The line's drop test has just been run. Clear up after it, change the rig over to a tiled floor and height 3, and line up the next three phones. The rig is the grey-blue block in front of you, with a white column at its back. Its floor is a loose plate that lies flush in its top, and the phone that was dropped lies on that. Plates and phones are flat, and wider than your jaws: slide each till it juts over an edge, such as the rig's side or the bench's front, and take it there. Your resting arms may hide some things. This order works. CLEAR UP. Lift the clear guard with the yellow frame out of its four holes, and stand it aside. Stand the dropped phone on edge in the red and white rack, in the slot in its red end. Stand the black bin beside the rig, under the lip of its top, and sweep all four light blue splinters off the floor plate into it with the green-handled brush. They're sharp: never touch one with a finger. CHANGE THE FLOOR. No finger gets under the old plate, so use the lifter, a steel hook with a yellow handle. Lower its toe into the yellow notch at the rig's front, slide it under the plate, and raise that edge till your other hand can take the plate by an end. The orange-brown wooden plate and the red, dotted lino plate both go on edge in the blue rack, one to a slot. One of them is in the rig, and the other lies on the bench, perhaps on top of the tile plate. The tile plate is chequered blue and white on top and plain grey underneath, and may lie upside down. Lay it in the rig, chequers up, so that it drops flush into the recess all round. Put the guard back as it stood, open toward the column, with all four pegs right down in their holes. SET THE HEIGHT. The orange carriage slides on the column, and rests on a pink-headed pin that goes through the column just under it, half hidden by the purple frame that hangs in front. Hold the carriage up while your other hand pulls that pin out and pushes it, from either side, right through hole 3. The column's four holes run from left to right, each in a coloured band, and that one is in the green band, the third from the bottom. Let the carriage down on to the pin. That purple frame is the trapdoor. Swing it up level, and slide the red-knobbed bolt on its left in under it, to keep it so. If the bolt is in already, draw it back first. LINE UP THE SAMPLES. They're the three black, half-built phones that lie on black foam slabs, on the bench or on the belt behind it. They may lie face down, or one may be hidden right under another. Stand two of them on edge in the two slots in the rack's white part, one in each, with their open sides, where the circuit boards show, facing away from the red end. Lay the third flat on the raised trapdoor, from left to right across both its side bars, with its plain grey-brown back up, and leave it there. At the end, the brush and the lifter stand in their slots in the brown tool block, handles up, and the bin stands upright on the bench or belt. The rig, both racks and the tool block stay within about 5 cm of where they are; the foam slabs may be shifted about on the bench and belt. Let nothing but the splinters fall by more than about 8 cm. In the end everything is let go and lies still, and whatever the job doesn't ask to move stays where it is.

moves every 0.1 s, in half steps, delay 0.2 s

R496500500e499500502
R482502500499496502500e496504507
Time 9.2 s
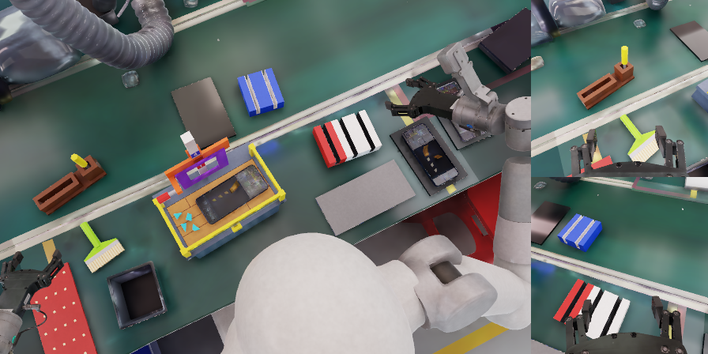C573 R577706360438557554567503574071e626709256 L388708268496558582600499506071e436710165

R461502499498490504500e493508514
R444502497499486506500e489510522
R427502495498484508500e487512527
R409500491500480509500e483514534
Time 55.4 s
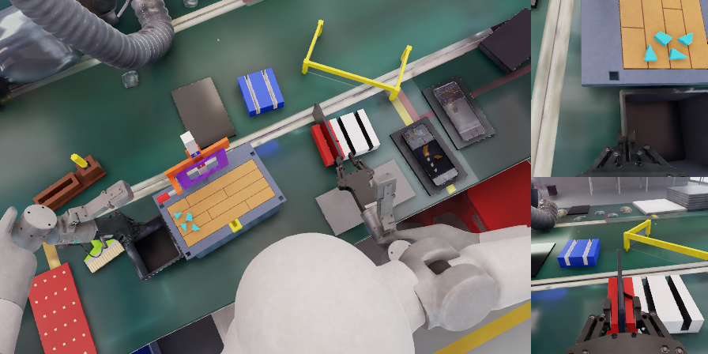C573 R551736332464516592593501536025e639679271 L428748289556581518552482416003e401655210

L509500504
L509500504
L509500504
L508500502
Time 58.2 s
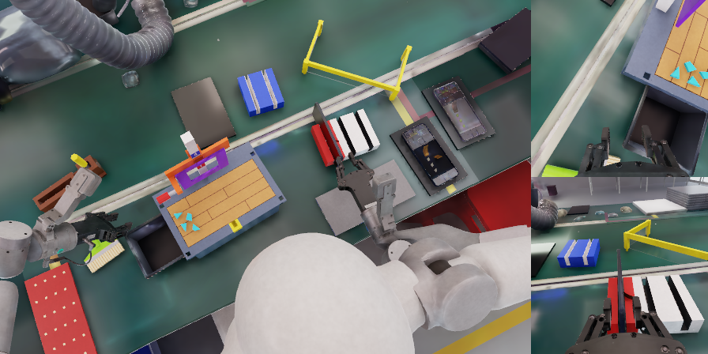C573 R551736332464516592593501536025e639679271 L418733290540584537585481451039e403656190

L474480498496464503500
L474478498498464504500
L474480498499464502500
L474480498497464501500
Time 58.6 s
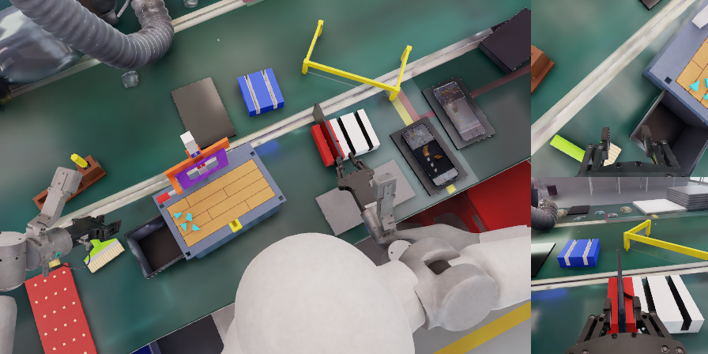C573 R551736332464516592593501536025e639679271 L413729289527585544595482477039e404659184

L474480498496464503500
L474480498496464503500
L475480497496464503500
L473480496498464504500
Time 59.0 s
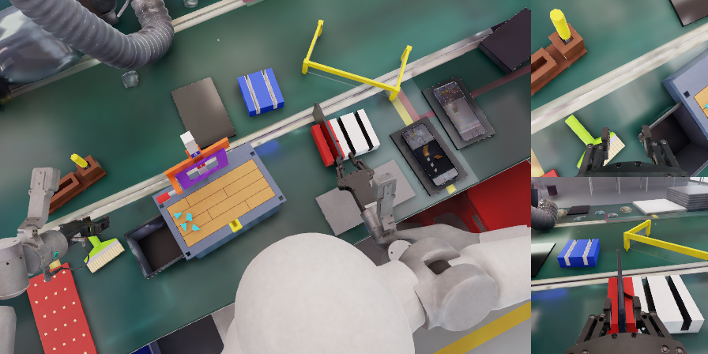C573 R551736332464516592593501536025e639679271 L407725289513587548598483504039e406661180

L485488499499482502500
L497496501
hold
hold
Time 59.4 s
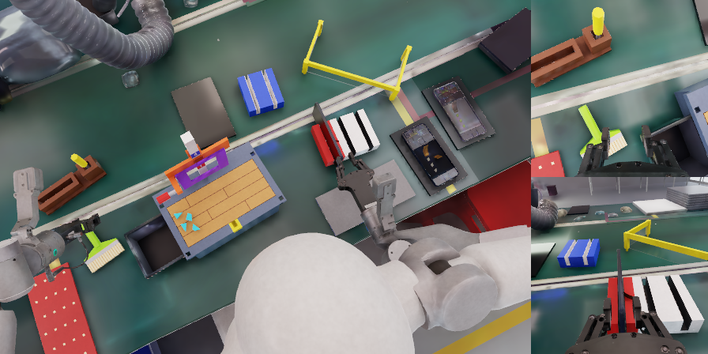C573 R551736332464516592593501536025e639679271 L403723289504588548596484522039e406661179

hold
L491512500494496499500e495494511
L471546499481486498500e485478544
L453590497463476498500e475464583
L445620489450472498500e473466618
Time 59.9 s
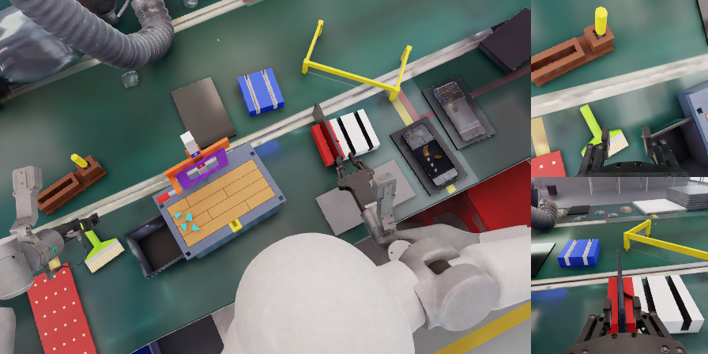C573 R551736332464516592593501536025e639679271 L401724289503589545595484525039e405660182

L453624486449472500500e481480631
L469608485456476503500e490496617
L486574489470486503500e496504581
L496534494487496500500e500504536
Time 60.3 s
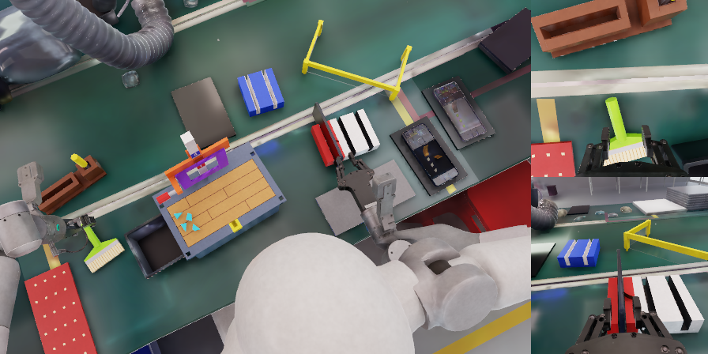C573 R551736332464516592593501536025e639679271 L392745287497599516588495547039e401654202

L497510496
hold
hold
hold
